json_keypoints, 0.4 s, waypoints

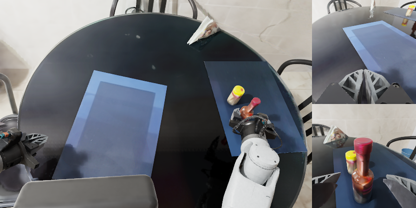R 445 -502 105, 87 -35 -36, -37 -93 0, 79. L 388 172 90, 62 -57 -54, -67 -74 0, 0. Camera -5 -20 863, 54 -17 -82, -10 -99 14
{"right": {"points": [341.1, -460.7, 148.2, 463.4, -456.5, 105.0, 426.7, -548.0, 104.9]}, "left": {"points": [313.7, 240.3, 155.1, 381.3, 164.8, 90.0, 394.7, 179.6, 89.9]}}

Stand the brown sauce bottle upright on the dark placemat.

{"right": {"points": [322.9, -453.8, 168.6, 445.4, -450.3, 125.7, 408.0, -541.7, 125.2]}, "left": {"points": [313.6, 240.2, 155.0, 381.1, 164.7, 89.8, 394.6, 179.5, 89.7]}}
